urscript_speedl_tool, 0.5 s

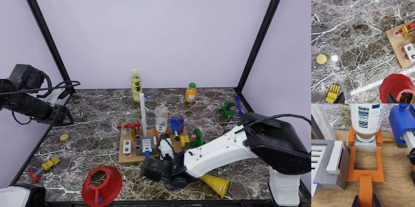R 32 607 376, -7 54 84, 100 -2 10, 16. L -339 428 408, 22 88 43, 95 -9 -30, 53. Camera 653, -1 65 76, 100 1 0

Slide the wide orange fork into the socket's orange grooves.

speedl(in_tool([0.006, -0.004, 0.012, -0.02, 0.01, 0.04]), a=5) # right
rq_move(255) # right
speedl(in_tool([0.000, 0.000, 0.000, 0.00, 0.00, 0.00]), a=5) # left
rq_move(113) # left
